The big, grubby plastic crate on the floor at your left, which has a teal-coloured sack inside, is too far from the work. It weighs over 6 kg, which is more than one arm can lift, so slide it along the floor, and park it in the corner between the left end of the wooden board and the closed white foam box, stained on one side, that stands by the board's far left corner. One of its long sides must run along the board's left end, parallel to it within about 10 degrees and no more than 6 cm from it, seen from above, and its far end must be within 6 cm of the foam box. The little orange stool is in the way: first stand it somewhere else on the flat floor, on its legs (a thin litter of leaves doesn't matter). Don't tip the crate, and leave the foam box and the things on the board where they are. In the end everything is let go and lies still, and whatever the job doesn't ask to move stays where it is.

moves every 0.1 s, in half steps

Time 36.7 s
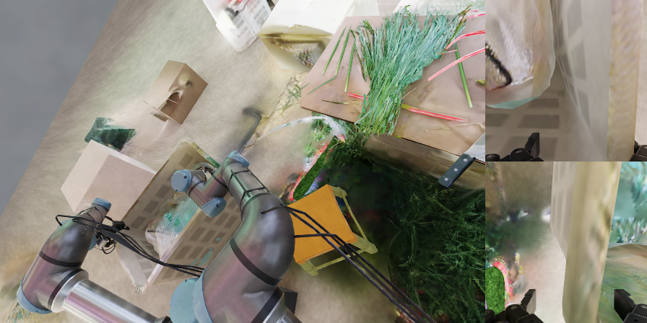C548 R345710368493592538428469562087 L174708328490599509429499430088

R528492528 L524494520
R528492528 L524494520
R528494528 L524494520
R528494528 L526494520
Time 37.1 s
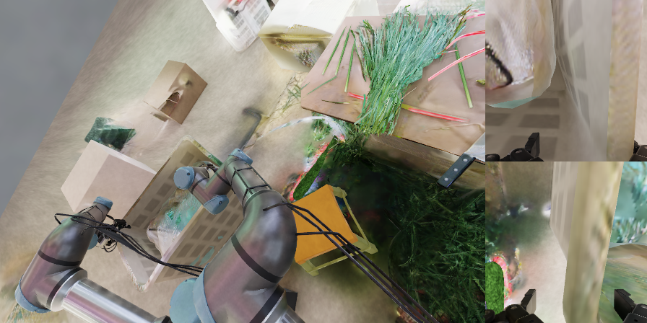C548 R348710371493592539427469561087 L176708330490599510429500429088

R527494530 L526494520
R529494529 L526494520
R529494529 L524494520
R529492529 L524494520
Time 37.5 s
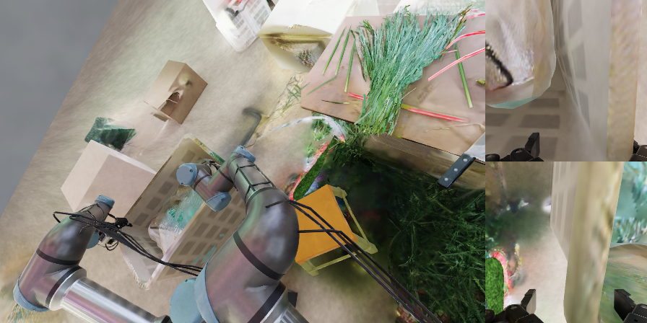C548 R350710373493592539427469561087 L179707332490599510429500429088

R528492528 L524494520
R529492529500500500500 L524494520500498500500
R529492529 L526494520
R529494529 L526494520
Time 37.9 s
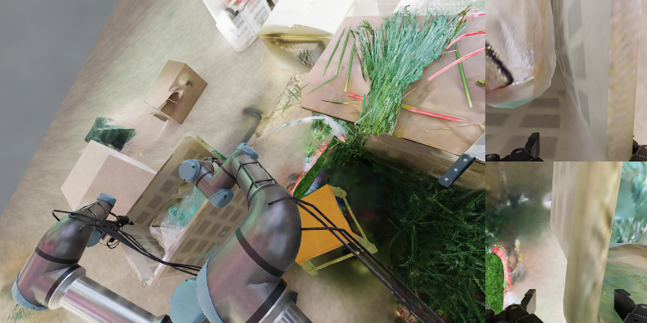C548 R353710376493592538427469561087 L182707333490599509430500429088

R529494529 L526494520
R528494528 L524494520
R528494528502498499500 L524494520
R528494528 L524494520
